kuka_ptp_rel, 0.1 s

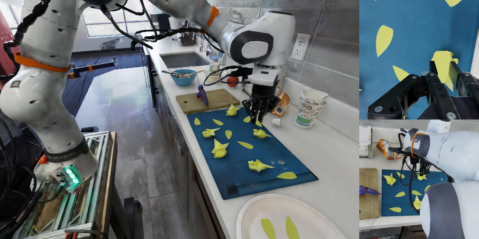R joints 8 30 -15 -96 9 127 80, 681 -60 76, 3 1 -100, 100 -4 2, 24. Camera 289 -535 451, 17 82 -55, 97 -22 -4

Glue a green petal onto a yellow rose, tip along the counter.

PTP_REL {A1 -0.24, A2 0.58, A3 -0.04, A4 0.65, A5 -0.07, A6 -0.11, A7 -0.24}
GRIP(0.0)
